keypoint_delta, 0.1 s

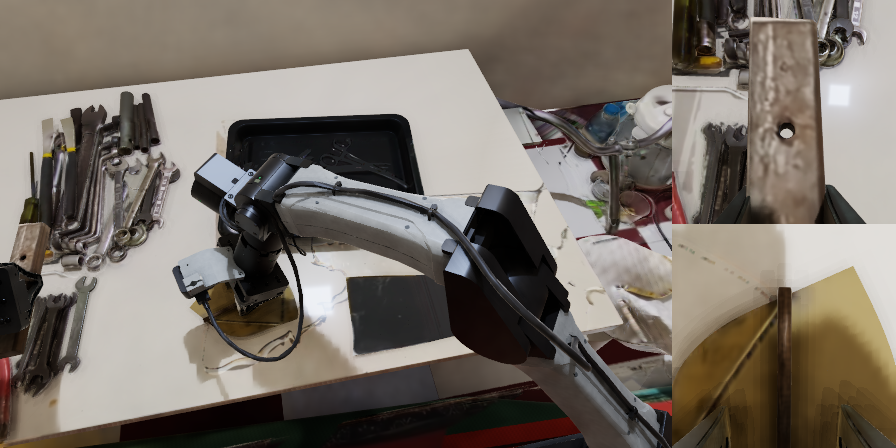R -141 584 235, -37 90 -23, -52 0 86, 47. L -365 444 192, -11 78 62, 98 0 18, 30. Camera 614, 1 85 53, 100 -1 0

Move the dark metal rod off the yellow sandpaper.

R501514499501503505509504499 L500500500471500495530500505
